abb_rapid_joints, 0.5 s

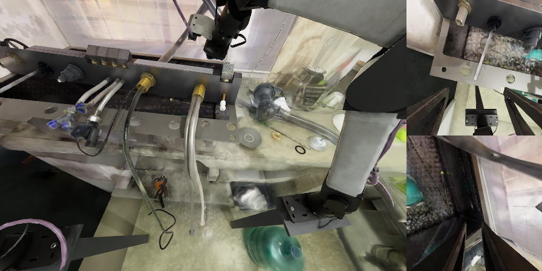R joints 35 120 124 -51 17 -43, 480 -118 284, 70 13 -70, 69 -37 62, 25. L joints 14 74 90 -80 6 11, 271 442 314, 45 -1 -89, 1 -100 2, 90. Camera -17 -15 463, 59 -13 -80, -13 -99 6
T_ROB_R: MoveAbsJ [35.0,119.9,123.9,-51.2,17.2,-42.9], vmax, fine, tool0;
T_ROB_R: g_MoveTo 25.1;
T_ROB_L: MoveAbsJ [13.7,74.4,90.4,-80.0,6.4,11.3], vmax, fine, tool0;
T_ROB_L: g_MoveTo 89.6;

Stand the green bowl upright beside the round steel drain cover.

T_ROB_R: MoveAbsJ [28.5,105.3,108.5,-47.5,19.9,-44.2], vmax, fine, tool0;
T_ROB_R: g_MoveTo 25.7;
